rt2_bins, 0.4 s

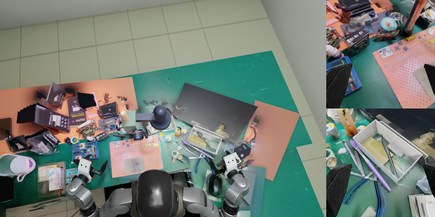R 167 -282 160, 75 30 -59, 35 -94 -3, 82. L 164 279 152, 76 -32 -57, -35 -93 7, 82. Camera 78 -13 1127, 32 -2 -95, -2 -100 1

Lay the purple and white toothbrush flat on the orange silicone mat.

0 126 124 111 118 128 155 167 128 128 128 128 128 128 0
